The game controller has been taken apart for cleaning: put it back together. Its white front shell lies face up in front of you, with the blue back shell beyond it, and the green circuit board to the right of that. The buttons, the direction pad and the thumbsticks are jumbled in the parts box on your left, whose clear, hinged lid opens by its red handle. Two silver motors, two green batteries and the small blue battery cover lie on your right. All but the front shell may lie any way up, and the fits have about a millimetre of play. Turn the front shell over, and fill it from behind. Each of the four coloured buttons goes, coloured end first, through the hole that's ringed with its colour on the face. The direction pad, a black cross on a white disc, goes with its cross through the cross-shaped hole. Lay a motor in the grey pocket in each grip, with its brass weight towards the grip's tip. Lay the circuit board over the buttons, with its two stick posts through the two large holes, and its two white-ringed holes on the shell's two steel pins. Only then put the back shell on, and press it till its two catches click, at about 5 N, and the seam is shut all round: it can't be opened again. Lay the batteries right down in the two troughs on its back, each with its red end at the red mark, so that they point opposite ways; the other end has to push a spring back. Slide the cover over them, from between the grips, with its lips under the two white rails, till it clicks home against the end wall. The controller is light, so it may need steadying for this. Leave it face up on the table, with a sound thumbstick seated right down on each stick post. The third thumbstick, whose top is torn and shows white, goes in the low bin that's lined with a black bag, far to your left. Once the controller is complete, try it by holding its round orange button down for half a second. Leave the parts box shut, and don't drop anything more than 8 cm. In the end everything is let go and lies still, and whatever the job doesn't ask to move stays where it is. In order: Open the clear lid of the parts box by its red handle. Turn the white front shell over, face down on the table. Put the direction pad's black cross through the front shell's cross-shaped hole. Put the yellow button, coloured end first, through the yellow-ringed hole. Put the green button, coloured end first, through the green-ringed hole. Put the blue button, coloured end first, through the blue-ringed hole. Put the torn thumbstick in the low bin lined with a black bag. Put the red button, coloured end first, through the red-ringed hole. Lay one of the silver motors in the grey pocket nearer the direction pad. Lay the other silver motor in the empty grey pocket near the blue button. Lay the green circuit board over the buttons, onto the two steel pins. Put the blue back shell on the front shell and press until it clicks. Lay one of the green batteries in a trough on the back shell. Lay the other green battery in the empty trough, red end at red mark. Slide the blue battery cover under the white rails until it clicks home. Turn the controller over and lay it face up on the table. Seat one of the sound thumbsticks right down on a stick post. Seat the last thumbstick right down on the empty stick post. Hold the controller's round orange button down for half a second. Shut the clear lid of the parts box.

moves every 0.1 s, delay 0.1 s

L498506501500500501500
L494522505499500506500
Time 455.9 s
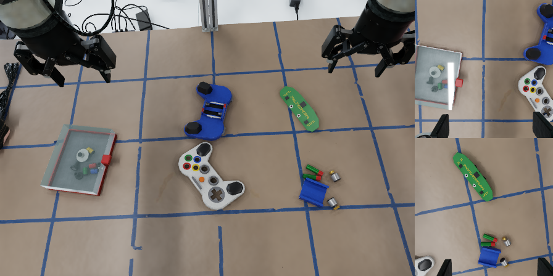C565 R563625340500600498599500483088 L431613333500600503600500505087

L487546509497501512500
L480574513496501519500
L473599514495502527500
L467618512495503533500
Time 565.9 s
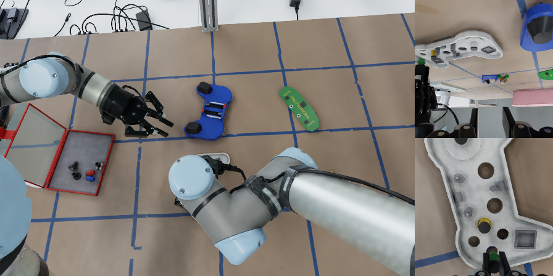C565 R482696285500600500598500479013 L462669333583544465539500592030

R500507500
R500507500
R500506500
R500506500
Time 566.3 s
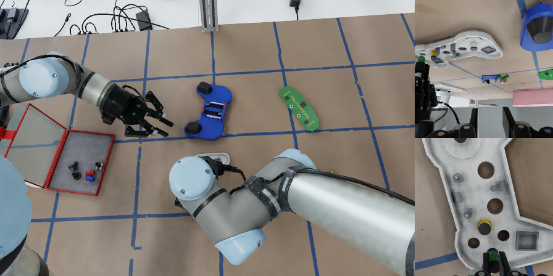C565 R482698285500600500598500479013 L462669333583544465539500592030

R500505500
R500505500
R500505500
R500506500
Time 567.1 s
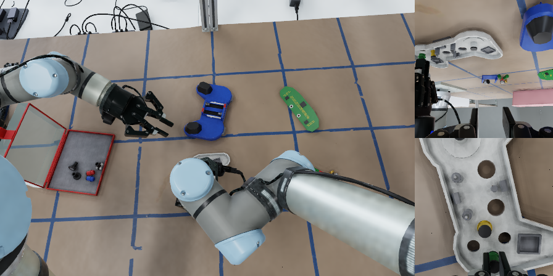C565 R482700285500600500598500479013 L462669333583544465539500592030

R500504500
R500503500
hold
hold
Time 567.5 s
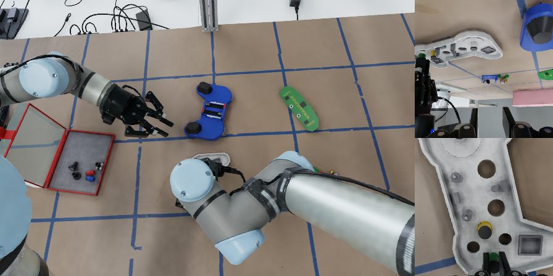C565 R482700285500600500598500479013 L462669333583544465539500592030

hold
hold
hold
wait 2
R500499500500500500514
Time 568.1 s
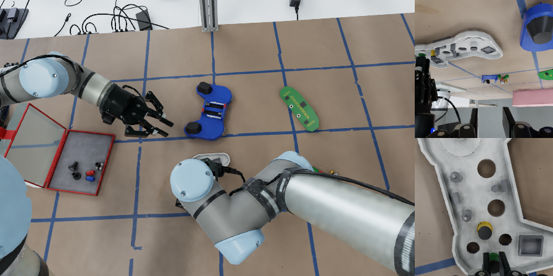C565 R482701285500600500598500479013 L462669333583544465539500592030

R500499500500500500508
R500493500500500500508
R500487500500500500508
R500481500500500500506
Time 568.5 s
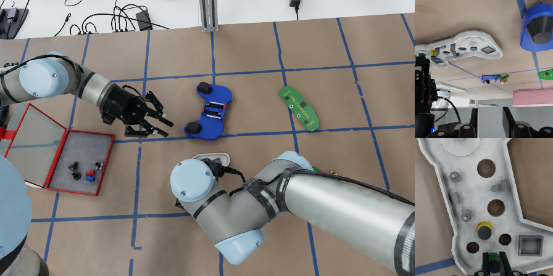C565 R482701285500600500598500479019 L462669333583544465539500592030

R500477501
R500478501
R500484501
R500489501
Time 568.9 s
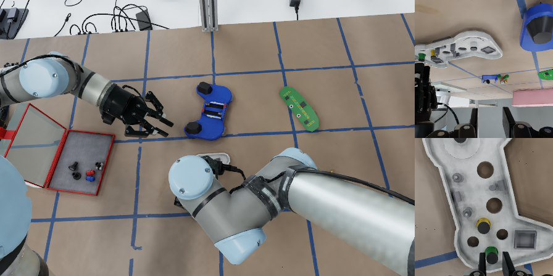C565 R482696285500600500598500479021 L462669333583544465539500592030

R500493501
R500496501
R499497501
hold
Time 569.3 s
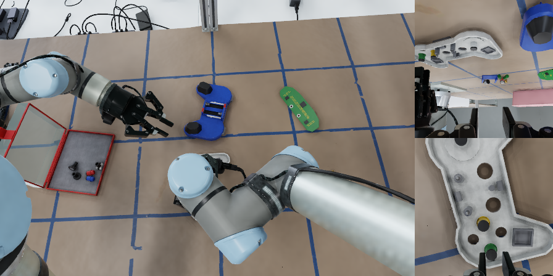C565 R482694285500600500598500479021 L462669333583544465539500592030

hold
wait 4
L500499500506504499500
L500497500513508498500
L500496500519511497500
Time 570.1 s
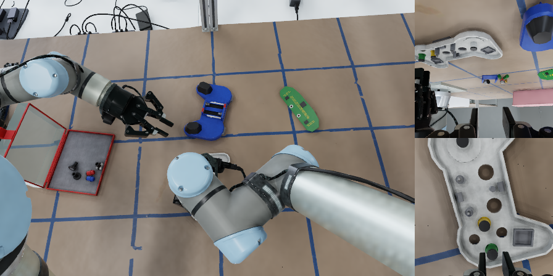C565 R482694285500600500598500479021 L462669333583544465540499592030

L500494501523513497500
L500493501525514497500
L500493501526515497500
L500494500527515497500
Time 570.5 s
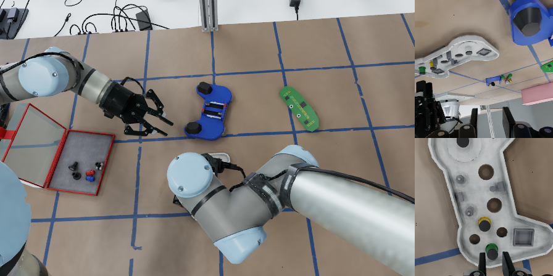C565 R482694285500600500598500479021 L462668333580548464549482586030

L500494500527516497500
L500494500527516496500
L500494500527516496500
L500495500520512497500
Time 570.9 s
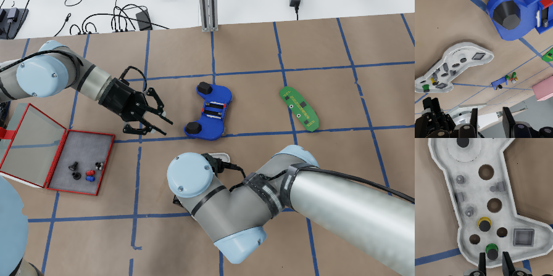C565 R482694285500600500598500479021 L462667333577554466558463573030

L500496499514508498500
L500498499508504499500
L500499499504502500500
hold
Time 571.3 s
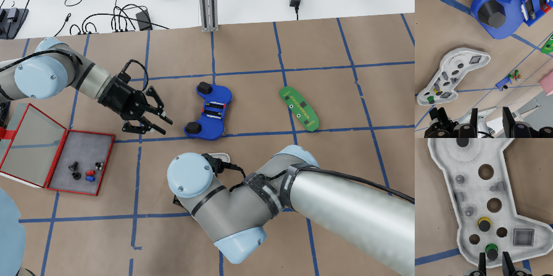C565 R482694285500600500598500479021 L461666334575557467563453562030

hold
hold
hold
L498501499502502500500
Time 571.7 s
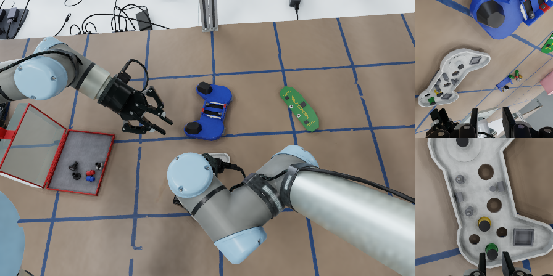C565 R482694285500600500598500479021 L461666333575558468563452561030

L496503499505503499500
L492505498508505499500
L489508497512508498500
L484510497515510498500
L481512496518512498500
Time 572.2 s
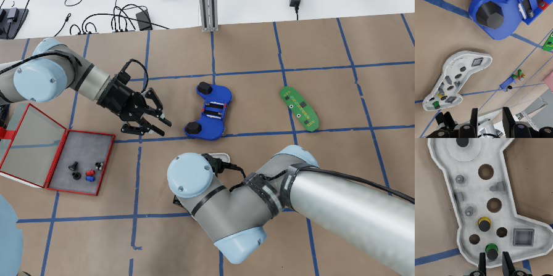C565 R482694285500600500598500479021 L460667333574559468565448555030

L478515495521515498500
L475516494524517498500
L472518493527520498500
L469520492529522498500
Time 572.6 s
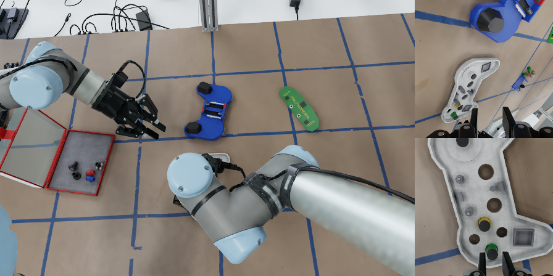C565 R482694285500600500598500479021 L455670331571563470570439537030

L467521491531524499500
L465522491532526499500
L463522490532527499500
L462523489533529500500
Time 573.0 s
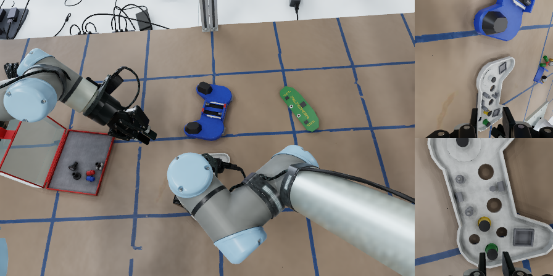C565 R482694285500600500598500479021 L448675329566570473574432506030

L461523488533531500500
L460523488533532501500
L459523487533534502500
L458522487532535503500
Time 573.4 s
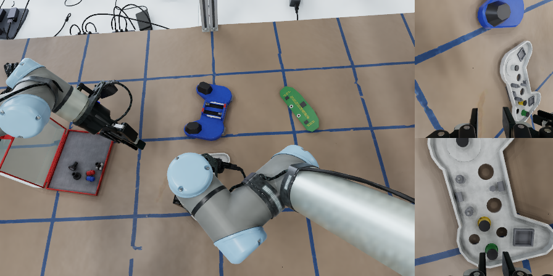C565 R482694285500600500598500479021 L439680326560577478570436468030

L458522486531536504500
L458521485530536504500
L458520485528536505500
L459519484527536505500
